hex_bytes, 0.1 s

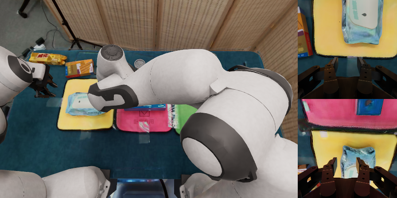R -209 769 325, -29 96 1, 1 1 -100, 40. L -462 770 329, 17 99 1, 1 1 -100, 40. Camera 880, 0 94 34, 100 0 0

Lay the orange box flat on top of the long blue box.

7A56D18487E87C97CD88D7CF6D082980D80B7AA9A8
